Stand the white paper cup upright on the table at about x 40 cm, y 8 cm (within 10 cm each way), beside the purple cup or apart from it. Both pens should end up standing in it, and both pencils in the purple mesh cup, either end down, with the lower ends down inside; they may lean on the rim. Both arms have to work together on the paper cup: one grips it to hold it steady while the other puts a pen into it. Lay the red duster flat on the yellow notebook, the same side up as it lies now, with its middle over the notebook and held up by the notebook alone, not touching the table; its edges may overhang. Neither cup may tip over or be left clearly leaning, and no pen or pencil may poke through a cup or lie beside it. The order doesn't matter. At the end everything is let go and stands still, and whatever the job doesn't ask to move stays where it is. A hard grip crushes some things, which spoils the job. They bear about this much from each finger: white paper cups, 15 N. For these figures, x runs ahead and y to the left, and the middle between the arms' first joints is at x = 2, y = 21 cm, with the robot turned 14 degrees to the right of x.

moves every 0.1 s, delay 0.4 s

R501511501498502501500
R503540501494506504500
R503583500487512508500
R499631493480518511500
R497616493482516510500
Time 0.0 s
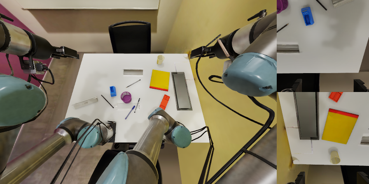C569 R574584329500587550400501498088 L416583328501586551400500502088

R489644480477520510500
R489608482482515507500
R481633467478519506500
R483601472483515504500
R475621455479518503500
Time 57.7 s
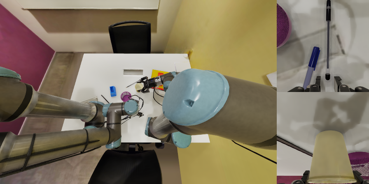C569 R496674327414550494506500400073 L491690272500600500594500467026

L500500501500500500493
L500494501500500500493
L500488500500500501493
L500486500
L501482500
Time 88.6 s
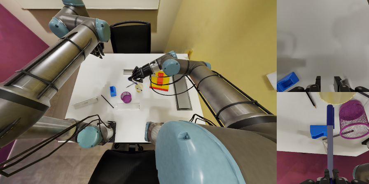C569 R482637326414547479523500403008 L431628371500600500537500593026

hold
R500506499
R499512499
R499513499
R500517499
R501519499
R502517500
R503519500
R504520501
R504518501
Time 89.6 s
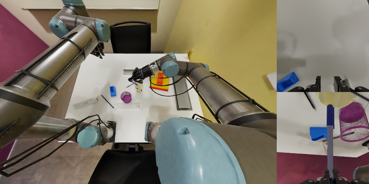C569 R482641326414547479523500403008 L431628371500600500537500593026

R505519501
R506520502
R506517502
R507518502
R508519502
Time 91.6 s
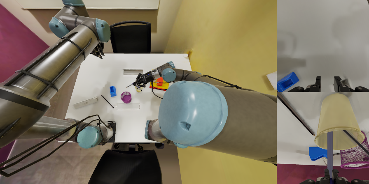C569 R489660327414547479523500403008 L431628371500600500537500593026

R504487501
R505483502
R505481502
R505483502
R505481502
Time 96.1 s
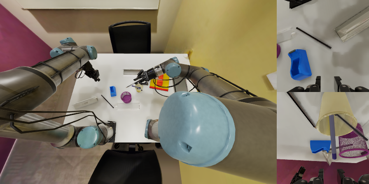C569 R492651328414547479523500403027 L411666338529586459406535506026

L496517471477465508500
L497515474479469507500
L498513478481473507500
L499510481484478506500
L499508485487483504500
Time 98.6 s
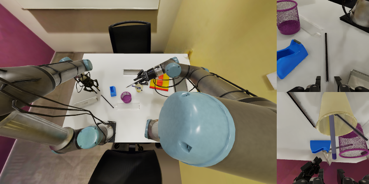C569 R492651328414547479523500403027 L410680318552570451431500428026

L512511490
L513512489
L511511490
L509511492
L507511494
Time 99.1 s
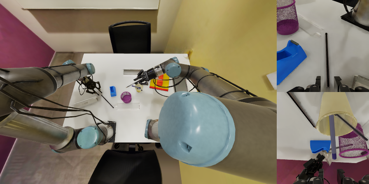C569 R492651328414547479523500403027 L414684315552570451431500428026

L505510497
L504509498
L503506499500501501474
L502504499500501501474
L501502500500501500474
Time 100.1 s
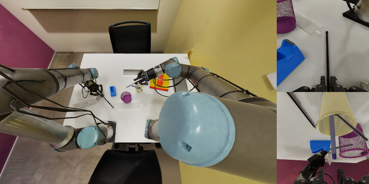C569 R492651328414547479523500403027 L417689311551570451431500428006

L500484500
L500480502
L500477502
L500478502
L500477501
L500476501
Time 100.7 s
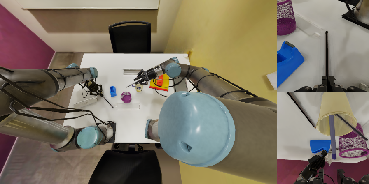C569 R492651328414547479523500403027 L417687311551570450430500428007

L500477501
L500476501
L500476501
L500477501
L500477501
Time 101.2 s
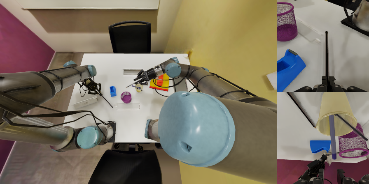C569 R492651328414547479523500403027 L417680311551570450430500428007

L500476501
L500477501
L500476502
L500476502
L500477501
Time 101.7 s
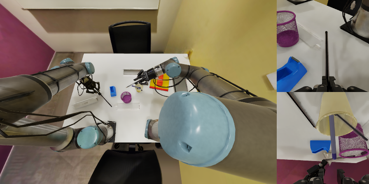C569 R492651328414547479523500403027 L417674311551570450430500428006

L500476501
L500476501
L500477501
L500477501
L500476501
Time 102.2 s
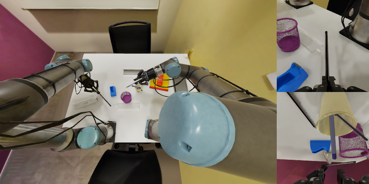C569 R492651328414547479523500403027 L417667311551570450430500428006

L500477501
L500476501
L500476501
L500477501
L500476501
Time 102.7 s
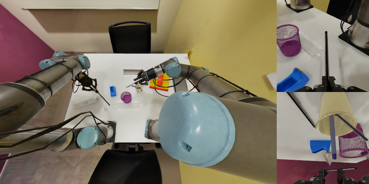C569 R492651328414547479523500403027 L417660311551570450430500428007

L500476501
L500477501
L500482501
L500488501
L500493501
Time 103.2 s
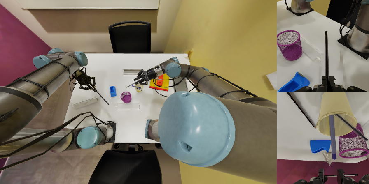C569 R492651328414547479523500403027 L417653311551570450430500428006

L500496501
L500497501
L500498501
hold
hold
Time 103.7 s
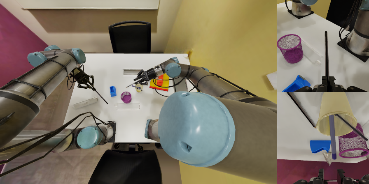C569 R492651328414547479523500403027 L417649311551570450430500428006

hold
L502500500501502501494
L508500502504507502494
L517500506509514503494
L528500509514523505494
L540498513520532506494
L552496517526541506494
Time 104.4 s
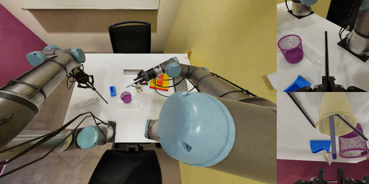C569 R492651328414547479523500403027 L418649312550571451430500429006

L564493520531548506494
L575489521535553505494
L586485521538557504494
L595479518540559502494
L602474514541559500494
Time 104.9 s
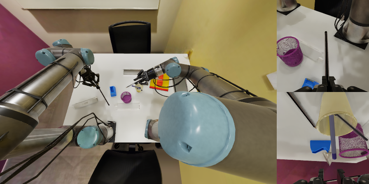C569 R492651328414547479523500403027 L429648316531583453412507454006

L606468507541557497494
L606464500540554495494
L602462493537550493494
L594462487533545492494
L583464483529539492494
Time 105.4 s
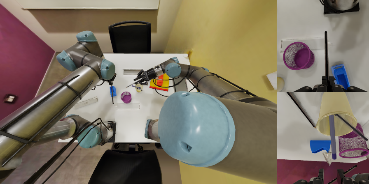C569 R492651328414547479523500403027 L456642321508598480402511517006

L568469482523531492494
L549477485517522494494
L531485489510514496494
L518492493506508498494
L509497496503504499494
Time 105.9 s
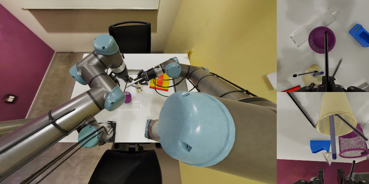C569 R492651328414547479523500403027 L484631319513599511422503563006

L504500498
hold
hold
hold
hold
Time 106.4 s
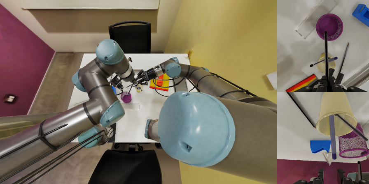C569 R492651328414547479523500403027 L492627316519597518431500572006

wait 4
L499506501
L499512501
L499514501
L499518500
L498520499
L498519499
L497520498
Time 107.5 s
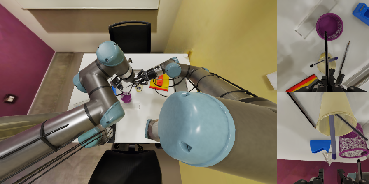C569 R492651328414547479523500403027 L492629316519597518431500572006

L497521497
L497519497
L496520495
L495521495
L495519495
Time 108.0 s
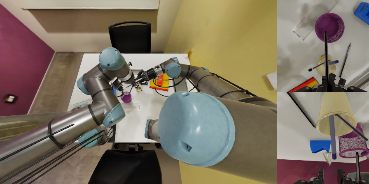C569 R492651328414547479523500403027 L492634316518597518431500572006

L494519494
L494519493
L494517493
L493517492
L492518492
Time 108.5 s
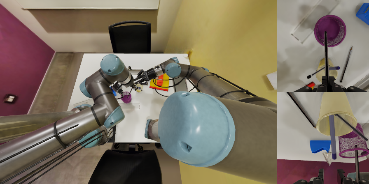C569 R492651328414547479523500403027 L490640314518597518431500572006

L493516492
L492517492
L492518491
L493516492
L492517492
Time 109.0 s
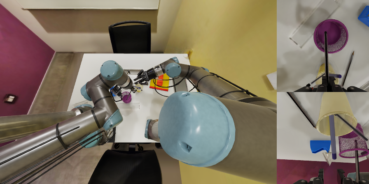C569 R492651328414547479523500403027 L488646312518597518431500572006

L492516492
L492516492
L494512494
L496508496
L498504498500500500520
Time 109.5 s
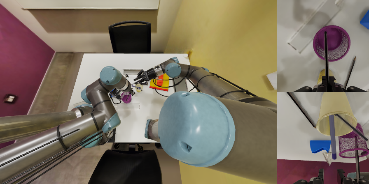C569 R492651328414547479523500403027 L485651310518597518431500572006

L499502499500500500520
L500501499500500500520
L501500500500500500520
L500493499500500500508
L498487498
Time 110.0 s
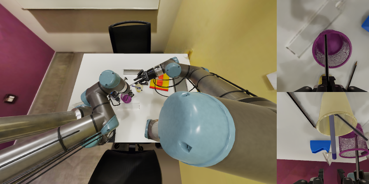C569 R492651328414547479523500403027 L484654308518597518431500572006

L498486498
L497483497
L497481497
L497483497
L497481497
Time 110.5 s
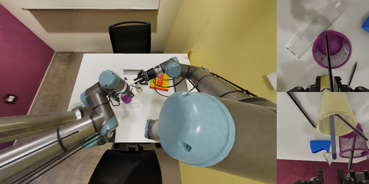C569 R492651328414547479523500403027 L483653308518597518431500572026

L496480496
L497482497
L498487498
L499491499
L500495500
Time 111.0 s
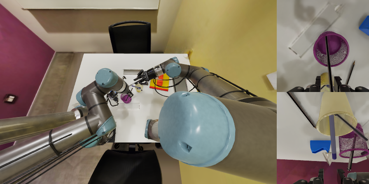C569 R492651328414547479523500403027 L482648307518597518431500572026

L500497500
L500498500
hold
hold
hold
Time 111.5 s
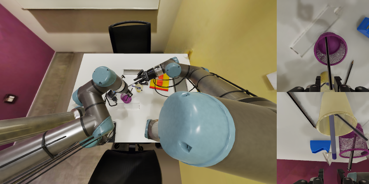C569 R492651328414547479523500403027 L482645306518597518431500572026

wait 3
R505501501500500498500
R517503505499502494500
R536505512497504487500
R561508520496508479500
R588510527494512471500
R615510532492518463500
R640507534491525457500
R615504527493521465500
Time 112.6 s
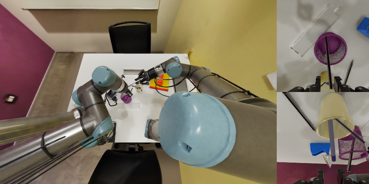C569 R497652330417552480522497402027 L482645306518597518431500572026

R630498524492527462500
R643491520492532459500
R616490514494527467500
R632483510494532464500
R640475503495535463500
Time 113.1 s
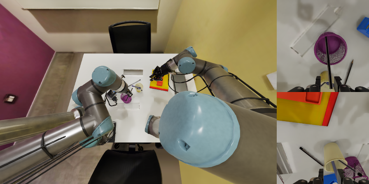C569 R531654338439578489499484401027 L482645306518597518431500572026

R612478501496529471500
R617471495497531469500
R611468490498531471500
R604467487498530473500
R584471488499525478500
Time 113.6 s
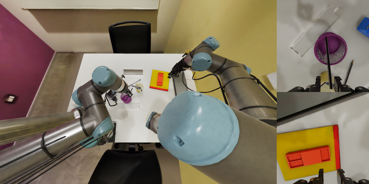C569 R570650341470595497461485409027 L482645306518597518431500572026

R558479491499517485500
R535486494500510491500
R519492497500505495500
R509495498500503497500
R505497499
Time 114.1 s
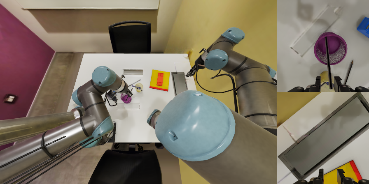C569 R599642338496600500434497425027 L482645306518597518431500572026

R503498500
hold
hold
hold
hold
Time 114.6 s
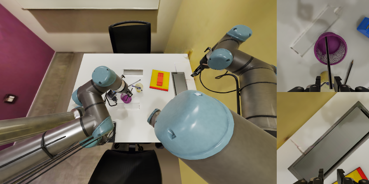C569 R604640337500600500431500428027 L482645306518597518431500572026

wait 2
L501499502
L504498506499501503500
L509496513497501506500
L515494521495502510500
L521495530493503515500
L528498539491504518500
L533503548488505521500
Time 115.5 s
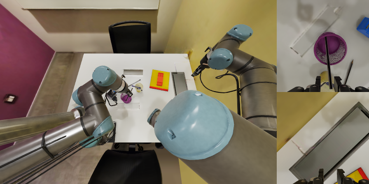C569 R604640338500600500431500428027 L482645307517597517431499572026

L536511556486506524500
L538520563484506525500
L537531567482507525500
L535542570481507525500
L531552569480507524500
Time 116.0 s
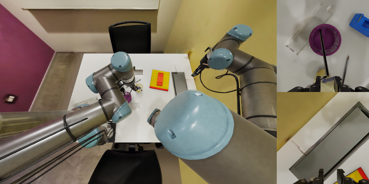C569 R604640338500600500431500428027 L489644316503600510434494575026

L526560567479506523500
L520564562479505521500
L514565555480505518500
L509562546482504515500
L505554537485503512500
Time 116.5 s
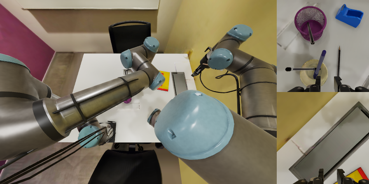C569 R604640338500600500431500428027 L501655338474596490442493581026

L502541526489502509500
L501527517493501505500
L500516510496501503500
L500508505
L500504503
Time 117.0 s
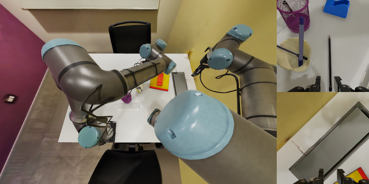C569 R604640338500600500431500428027 L505673352457587474447499585026

L500501501
hold
hold
hold
L496504498
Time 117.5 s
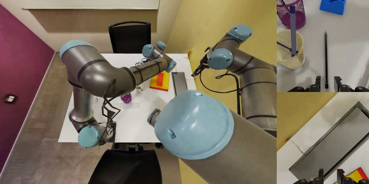C569 R604640338500600500431500428027 L505676354455585472447500585026

L493509496
L492511495
L490513494
L489514493
L490512494
L489513493
L488514493
L489512493
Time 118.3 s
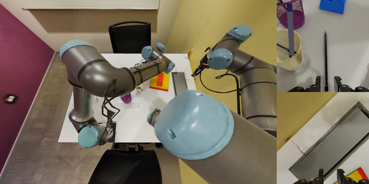C569 R604640338500600500431500428027 L502680353455585472447500585026

L489513493
L490512493
L490512493
L492509495
L493509496
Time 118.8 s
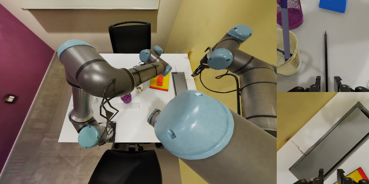C569 R604640338500600500431500428027 L499684351455585472447500585026

L495510497
L497508498
L497507498
L498506498
L498504498500500500474
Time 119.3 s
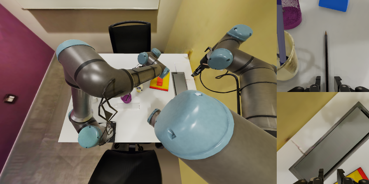C569 R604640338500600500431500428027 L497687350455585472447500585026

L498503498500500500474
L499502499500500500474
hold
L500501500500500500488
L500500499500500500494
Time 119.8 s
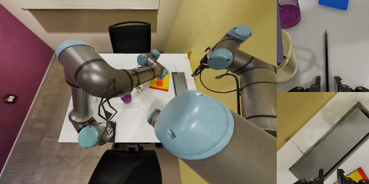C569 R604640338500600500431500428027 L496689349455585472447500585026

L500494500500500500494
L500488500500500500494
L500488500
L500483500
L501480501
L501482501
L501486501
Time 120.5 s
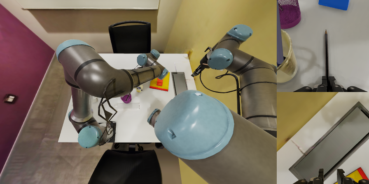C569 R604640338500600500431500428027 L496688349455584472447500585007

L501490501
L501494501
L501496501
L501497500
hold
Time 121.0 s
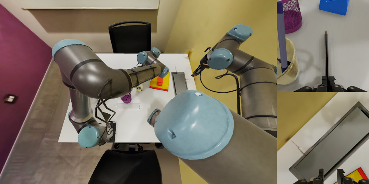C569 R604640338500600500431500428027 L496684349455584472447500585007

hold
hold
hold
L500498499501500500494
L500490497505498499494
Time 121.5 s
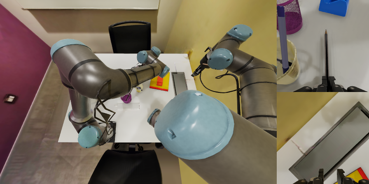C569 R604640338500600500431500428027 L496683349455585472447500585007

L500476494510496497494
L498461490516494495494
L496446485522491493494
L493434480527489490494
L489426474531486487494
L483422469534483484494
L478422465535480480494
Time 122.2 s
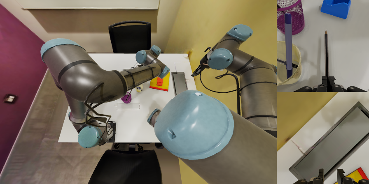C569 R604640338500600500431500428027 L496676348458588479444494583007

L472426462536478477494
L468433461534477474494
L465442461532476471494
L463452463529477470494
L464462466526478470494
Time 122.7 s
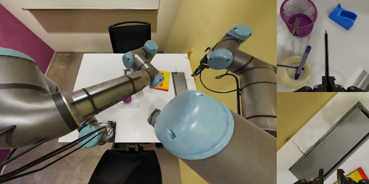C569 R604640338500600500431500428027 L492653339475597505429478567007

L466471470522480471494
L470479475518482474494
L475486480514485478494
L482492486510489483494
L488496491506493489494
